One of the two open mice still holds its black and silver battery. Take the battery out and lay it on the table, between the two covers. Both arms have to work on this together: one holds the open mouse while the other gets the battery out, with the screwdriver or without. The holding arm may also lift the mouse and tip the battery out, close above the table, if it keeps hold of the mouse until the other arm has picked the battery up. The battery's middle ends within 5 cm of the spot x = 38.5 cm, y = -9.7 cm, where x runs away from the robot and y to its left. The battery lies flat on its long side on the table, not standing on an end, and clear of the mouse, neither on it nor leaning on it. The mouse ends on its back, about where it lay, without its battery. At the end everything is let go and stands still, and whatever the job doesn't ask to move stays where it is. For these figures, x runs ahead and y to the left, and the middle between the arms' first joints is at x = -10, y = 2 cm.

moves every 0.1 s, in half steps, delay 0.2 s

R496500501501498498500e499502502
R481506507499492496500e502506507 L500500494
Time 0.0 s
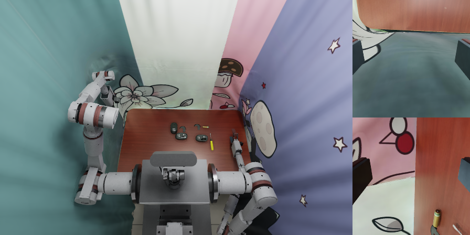C563 R599809382502535594501594465078e560786227 L401746396499600503501503400079e423620321

R467508516498486491500e506512514 L500500494
R453508520497478487500e507516521
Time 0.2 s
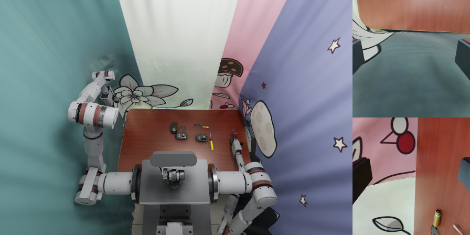C563 R598809382501535594502594465078e560786227 L401746396499600503501503400079e423620321

R437508526498472483500e509520529
R428508530501468480500e509522534
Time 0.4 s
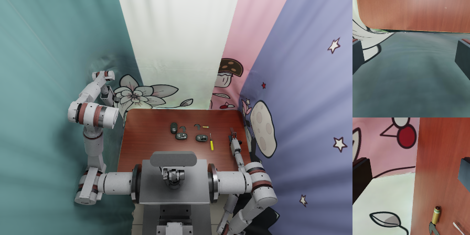C563 R594809384497535594508593465078e560787229 L401746396499600503501503400079e423620321

R417508531502462476500e512526541
R411506532505456472500e514528547
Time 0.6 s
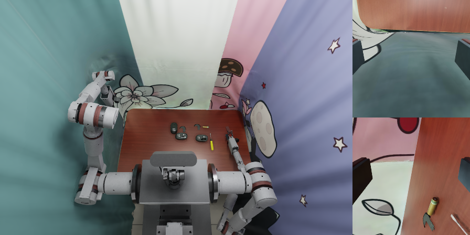C563 R587810387489536593519592467078e561790232 L401746396499600503501503400079e423620321

R401502529508452469500e514530554
R400502525509450467500e514528556
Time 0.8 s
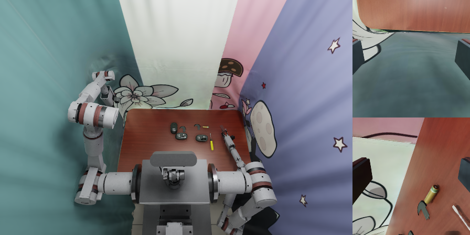C563 R578811390478536591533590472078e562793237 L401746396499600503501503400079e423620321

R397500520513448466500e516528562
R400496516518446465500e516526562
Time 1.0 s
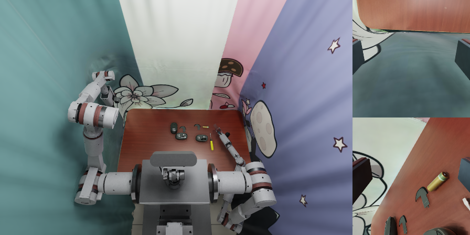C563 R567811393466537587548586483078e563796243 L401746396499600503501503400079e423620321

R403498507518444464500e517524569
R409496500521442462500e517522569
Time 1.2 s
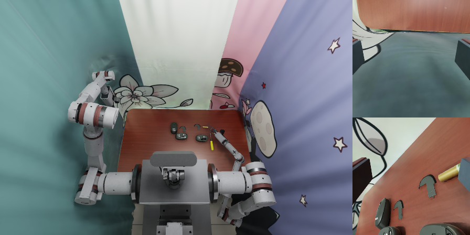C563 R556810395454537581562579499078e565798249 L401746396499600503501503400079e423620321

R416498496524442465500e518520571
R424498490526442466500e517516569
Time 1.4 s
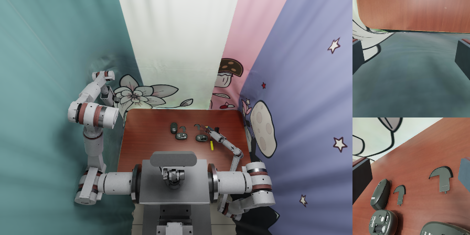C563 R545810395443539572571568519078e567801256 L401746396499600503501503400079e423620321

R434498484525444468500e517512569
R445496483527446470500e517510567
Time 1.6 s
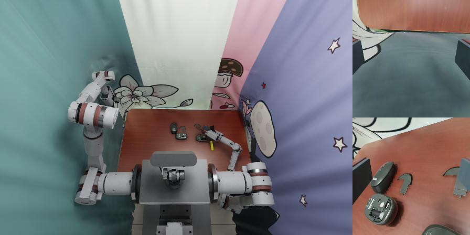C563 R536810394433541562572555542078e568803264 L401746396499600503501503400079e423620321

R454498479526446472500e516506564
R463500477526450474500e514504562
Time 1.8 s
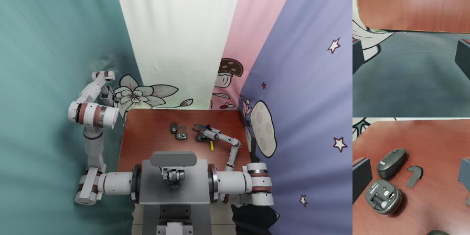C563 R529809392426544551567541562078e570804272 L401746396499600503501503400079e423620321

R474500481525454478500e514502556
R481500480520458481500e513500551
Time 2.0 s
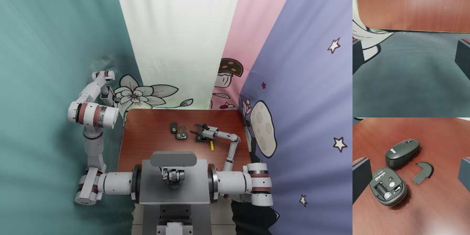C563 R524809390422547541557527578078e572805279 L401746396499600503501503400079e423620321

R486502482517464482500e511498544
R492502483516470486500e509498536
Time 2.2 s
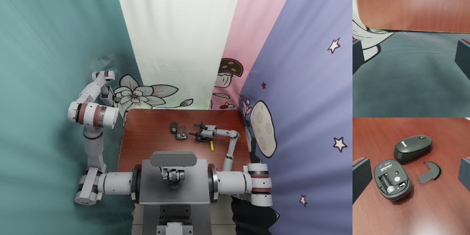C563 R521809388420551531544515589078e573805284 L401746396499600503501503400079e423620321

R495502486513474491500e509498529
R497502489508482494500e506498522
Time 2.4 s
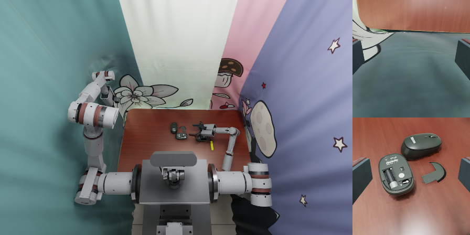C563 R520809386419554525533506594078e574805289 L401746396499600503501503400079e423620321

R500502494504490495500e503498513
R501504496e502500507
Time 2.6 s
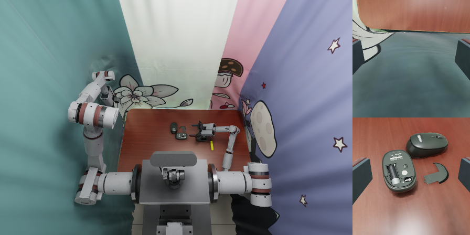C563 R520809384419555520525501597078e575805292 L401746396499600503501503400079e423620321

R501504498
R501504498
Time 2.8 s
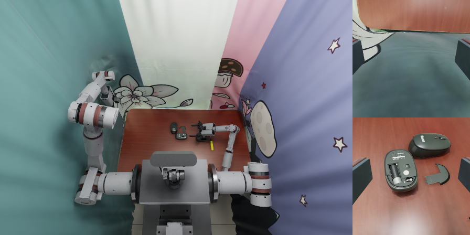C563 R519808384419556519522500598078e575804293 L401746396499600503501503400079e423620321

R499504498
R499506496
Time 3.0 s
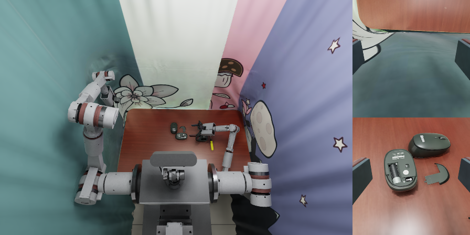C563 R519809384419556518522499598078e575804293 L401746396499600503501503400079e423620321

R501504498
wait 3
R494510500499498502500e496500499
R479536502500490506500e485498502
R460566502500482515500e472494505
R443580495499478520500e465494505
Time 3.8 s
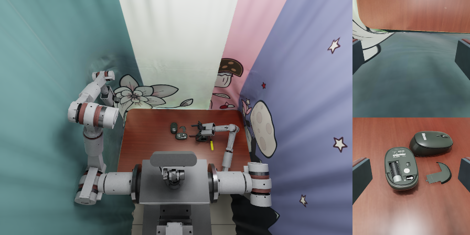C563 R519811384419556516519499598078e574804293 L401746396499600503501503400079e423620321

R434580484501478521500e465492507
R437566479501482519500e470492504
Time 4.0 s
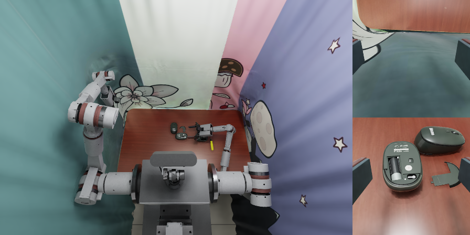C563 R514820384415551510511500599078e572804294 L401746396499600503501503400079e423620321

R457540482498488514500e481494503
R484514491498496506500e491498502
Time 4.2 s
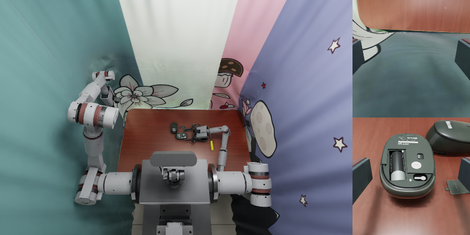C563 R507828382411545503503499600078e568803294 L401746396499600503501503400079e423620321

hold
hold
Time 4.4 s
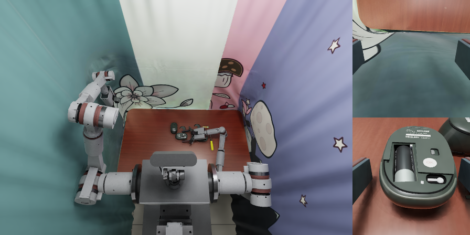C563 R503832380409541500500500600078e566803294 L401746396499600503501503400079e423620321

hold
hold
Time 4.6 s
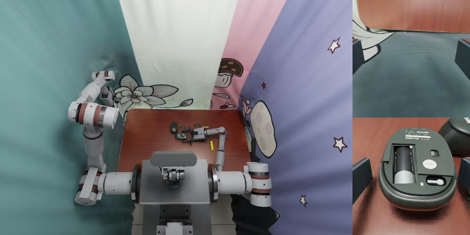C563 R503832380409541500500500600078e566803295 L401746396499600503501503400079e423620321

R497496503500500500483 L500500500500500500472
R495490505500500500483 L500500500500500500472
R495492503500500500460 L500500500500500500480e476494498
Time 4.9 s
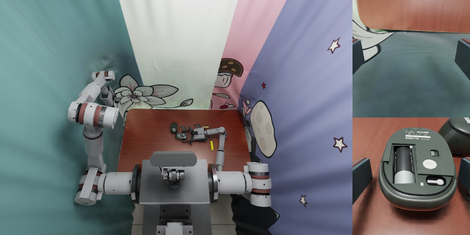C563 R503832380409541500500500600076e566803295 L401746396499600503501503400075e423620321

R498498501500500500460 Le476494498
R500500500500500500460
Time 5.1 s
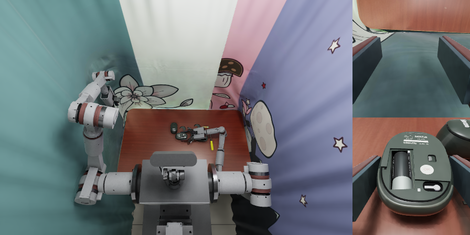C563 R503831381408540500500500600060e566802295 L400746395499600503501503400051e422620321

R500500500500500500460
R500500500500500500460
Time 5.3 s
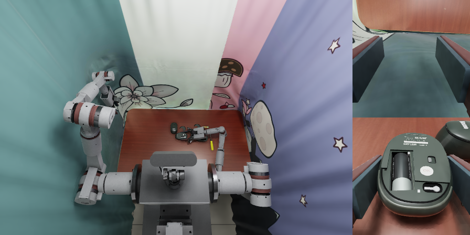C563 R503831381409540500500500600057e566802295 L401746395500600503501503400049e420620321

R500488500 L506504502
R500476500 L513508499
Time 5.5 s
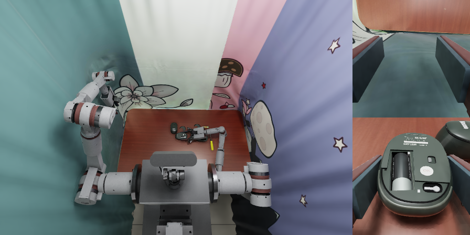C563 R503831381409540500500500600057e566802295 L401746395500600503501503400049e420620321

R500472500e518504501 L513508499e475494499
R500480500e523506500 L508506500e461490498
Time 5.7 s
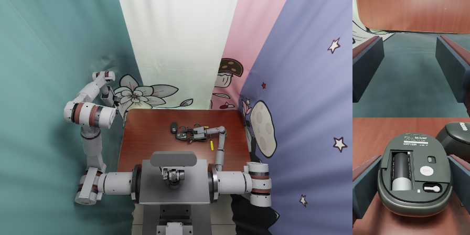C563 R503829381409541500500500600057e566802295 L401746396499600503501503400049e420620321

R501488498513510499490 L515510498
R496484499520522501490 L521514498
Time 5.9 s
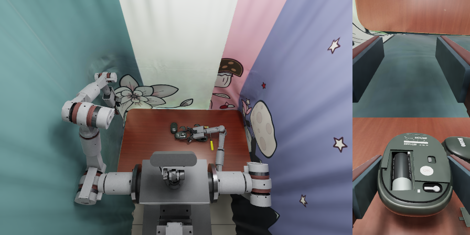C563 R501826381408540499499500600057e567803294 L403747395499600502501503400049e418619321

R493486488520526501490 L523514498
R490486483523526500490e488498391 L522514496e479496502
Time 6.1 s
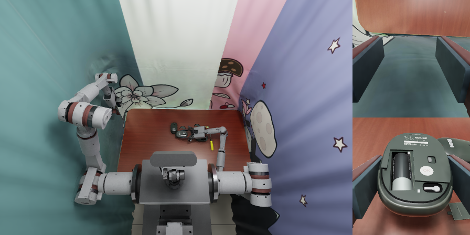C563 R503824382409540508506494600057e566803290 L404748395500600503501503400049e417619321

R489492480519522499490e500496401 L522514496e470496502
R487498478515518498490 L526514497
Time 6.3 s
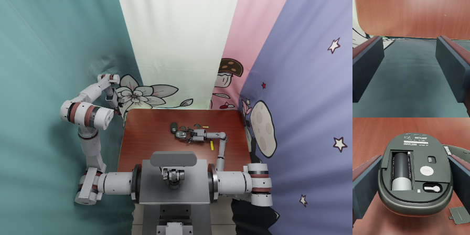C563 R501822381410538521516485598057e564803279 L407750395499600503502503400049e417619321

R488498482513516497490 L521514498
R490500483511514497490e506490431 L522514496500502500500
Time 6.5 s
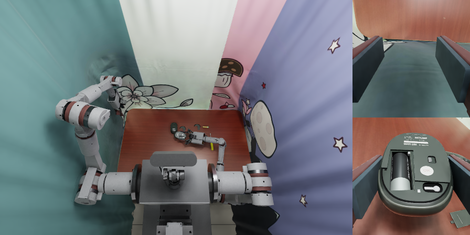C563 R500821380413537531524478594057e563802268 L409751395500600503501503400049e415619322

R490498485511514497490e519492437 L524516496e482500505
R490502483509512496490 L522516496e475498508
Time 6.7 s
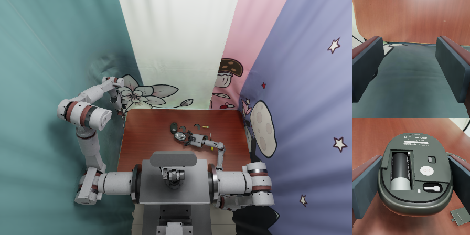C563 R499821378415536538530472591057e561801261 L412753394500600503501503400049e416619322

R492502483509512496490 L524514496501504498500
R490502485509512496490e511484445 L522514496
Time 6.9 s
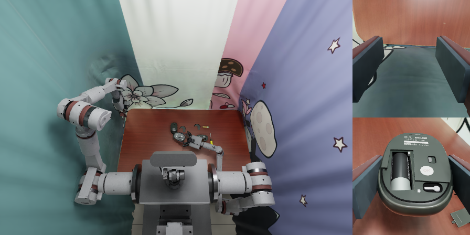C563 R499821377418536545534468588057e562800254 L414755394499600503501503400049e415619322

R490502485509514496490e521486446 L522514496
R490504483510512494490 L524514496e490502508
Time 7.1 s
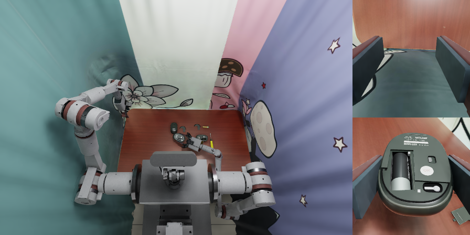C563 R497821376421535550538464585057e562798248 L417756394500600503500503400049e414619323

R492504485510512494490 L522514496500504500500e483502510
R490504485510516494490e508478448 L524514494
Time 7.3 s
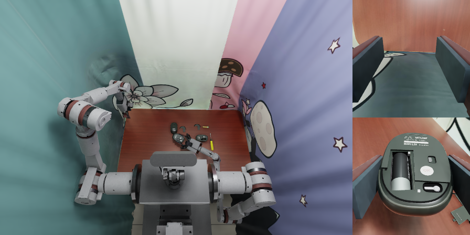C563 R497821375424534556542460581057e563796242 L419758393500600503500503400049e415620324

R488506482512518493490e517478445 L522514494
R487508480513516491490 L522514496500502500500
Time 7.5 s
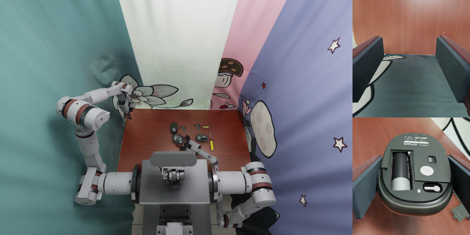C563 R496821374429533562545455577057e562793237 L421759393500600503498503400049e414620324

R488510482510516492490 L522514496500504500500e487502511
R489508487511518491490e514482464 L522514494e482502512
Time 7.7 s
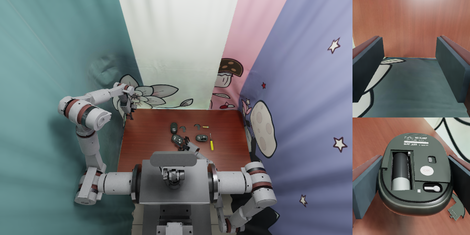C563 R496821373434532568549449571057e563791231 L424761392500600503498503400049e415620325

R489510487509518490490e522490473 L524514494501504498500
R489510487509516490490 L522514494
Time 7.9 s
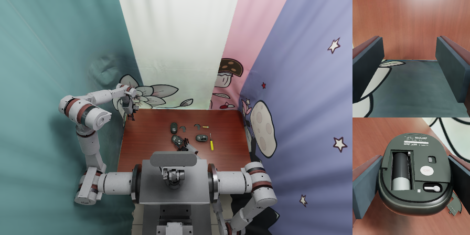C563 R495822372441531574552444565057e563788227 L426762391500600503497503400049e415621326

R496512491509516488490 L522514494500504500500
R494512492509516488490 L522514494
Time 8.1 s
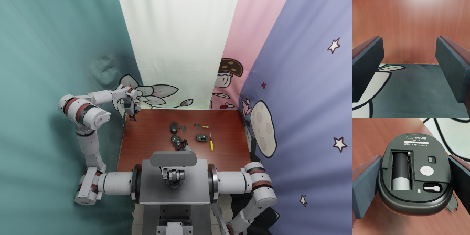C563 R494822371448530580555440558057e565787224 L429764391501600504496504400049e415621327

R493508494519500468490 L522514494501504498500e489504511
R493502496528480443490 L522514494501506498500e482504514
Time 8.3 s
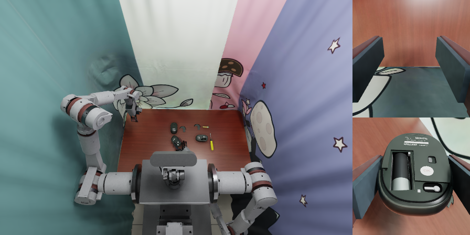C563 R494824370455529584556435552057e566787223 L431766390501600503494503400049e416622328

R500500500530480442490 L525514492
R502500501530480444490e517508507 L522514494500504500500
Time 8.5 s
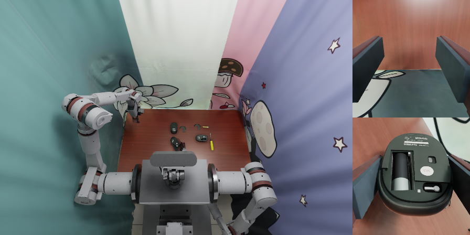C563 R493825369457529585542423548057e568787223 L433767389501600504493504400049e416622329

R500500500531478440490 L522514494500506500500
R501498502530480442490 L522512494501506498500e491504510
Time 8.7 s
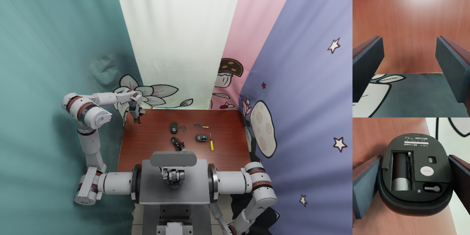C563 R493825369457529585519411540057e569788223 L436769389502600504491504400049e416623330

R500500500530480442490 L522512494e489504511
R500500500531480440490 L525514490501506498500
